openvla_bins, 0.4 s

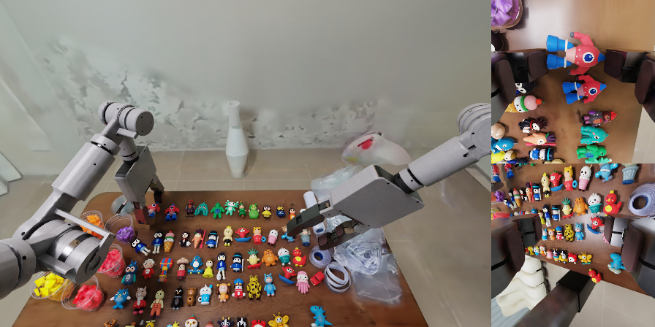R 173 206 659, -53 58 62, 84 45 30, 101. L -360 192 930, 0 74 67, 14 -67 73, 66. Base. Camera 801, -1 -73 -68

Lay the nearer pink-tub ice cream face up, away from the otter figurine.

128 128 128 128 128 128 255 127 85 88 128 128 128 151 128 128 128
